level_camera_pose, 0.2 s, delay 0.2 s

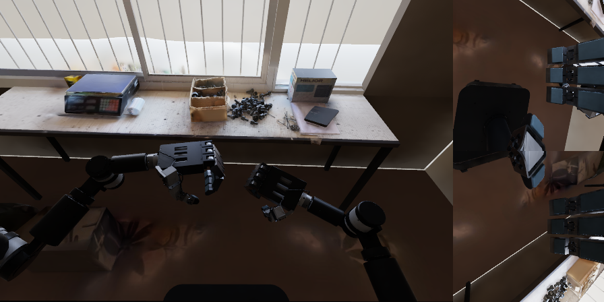R 130 691 433, 5 96 28, 34 25 -91, 37, tips -111 -64 131, -105 -107 131, -81 -126 132, -59 -146 125. L -71 556 369, 6 98 -19, 70 9 71, 36, tips -112 67 130, -103 106 130, -80 126 130, -57 145 123. Base. Camera 779, 0 71 71, 100 0 0
R532673358505596528534525409037t500500500i500500500m500500500r500500500 L482639342506598481570509571036t500500500i500500500m500500500r500500500 B500500500

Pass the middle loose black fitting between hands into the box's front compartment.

Ri499499500 L482639342506598481570509571035t501500500 B518511492
